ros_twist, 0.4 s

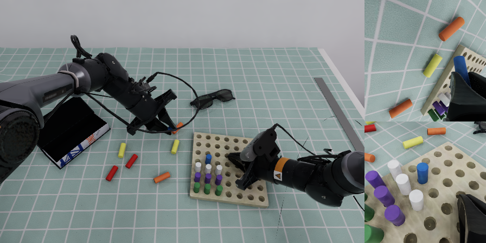R 331 -114 25, 58 60 -55, 71 -70 -1, 0. L 395 50 70, -4 -61 -79, 35 -75 56, 12. Camera 25 32 554, 63 -2 -78, -2 -100 2

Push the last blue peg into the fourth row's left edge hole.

right_twist: {linear: {x: 0.000, y: 0.000, z: 0.000}, angular: {x: 0.00, y: 0.00, z: 0.00}}
right_gripper: {position: 0.000}
left_twist: {linear: {x: -0.050, y: -0.045, z: 0.014}, angular: {x: 0.12, y: 0.48, z: 0.50}}
left_gripper: {position: 0.000}
